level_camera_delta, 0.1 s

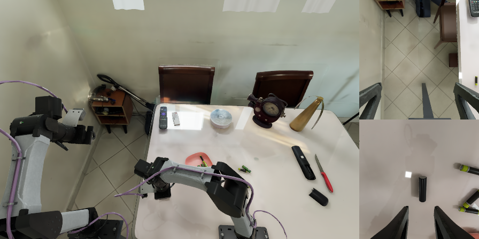R -71 815 259, -1 100 1, -15 -1 99, 30. L -389 580 402, 1 88 48, 100 2 -5, 90. Camera 885, 0 76 64, 100 0 0

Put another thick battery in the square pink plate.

R502510503499501500499 L500500500
